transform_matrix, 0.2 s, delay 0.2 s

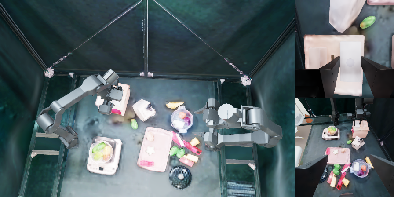R 23 -239 345, 12 76 -64, 99 -17 -1, 86. L 199 147 135, 3 -26 -97, -98 18 -8, 36. Camera -272 -47 1349, 37 1 -93, 2 -100 -1
right matrix: 0.119 0.985 0.122 0.023 0.624 -0.170 0.763 -0.239 0.772 -0.015 -0.635 0.345; gripper: 0.086
left matrix: -0.197 -0.980 0.027 0.199 -0.948 0.184 -0.259 0.147 0.249 -0.076 -0.965 0.135; gripper: 0.036

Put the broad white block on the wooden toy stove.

left matrix: -0.193 -0.981 0.032 0.202 -0.949 0.178 -0.261 0.149 0.250 -0.080 -0.965 0.128; gripper: 0.025
